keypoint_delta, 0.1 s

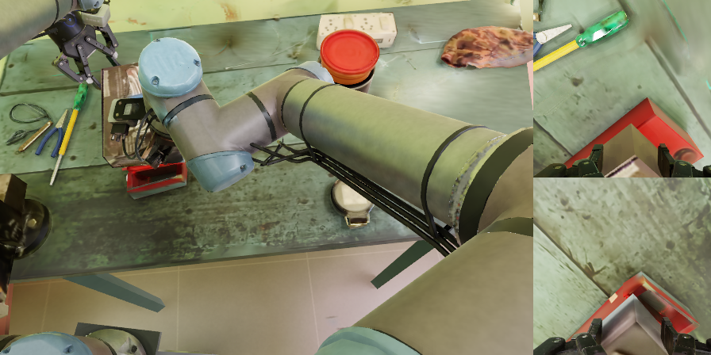R -213 641 379, -27 94 19, -58 0 -82, 63. L -375 637 563, 29 94 -17, 52 -1 85, 58. Camera 760, -4 90 43, 100 4 0

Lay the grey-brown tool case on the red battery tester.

R499516501476499470521499534 L501520498483499468521498530
